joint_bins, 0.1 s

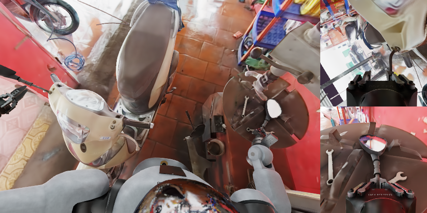R joints -101 47 42 111 66 -19 43, 387 -556 25, 63 -48 -61, -59 -81 2, 9. L joints 49 43 57 -92 28 -18 -69, 330 636 375, 92 -27 -28, -11 53 -84, 37. Camera 95 34 962, 36 4 -93, 12 -99 0

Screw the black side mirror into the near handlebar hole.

127 128 129 133 127 127 131 0 127 130 126 123 130 130 128 95
